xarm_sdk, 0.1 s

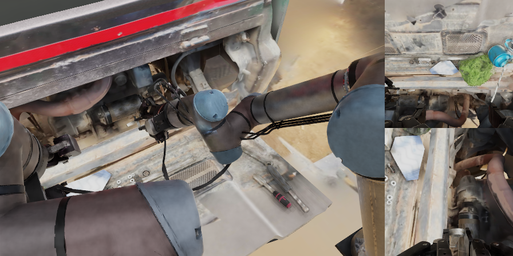R 621 115 174, 66 40 -64, 68 4 73, 24. L 374 375 442, 52 1 -85, -2 100 0, 88. Camera -5 284 880, 57 -32 -76, -48 -88 0
right.set_servo_cartesian([621.2, 114.8, 174.3, 131.0, -14.1, 109.3])
right.set_gripper_position(233)
left.set_servo_cartesian([373.5, 374.8, 442.3, 179.7, 31.6, -179.0])
left.set_gripper_position(850)

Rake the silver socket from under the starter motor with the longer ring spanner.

right.set_servo_cartesian([640.3, 114.0, 160.5, 131.9, -14.9, 108.8])
right.set_gripper_position(0)
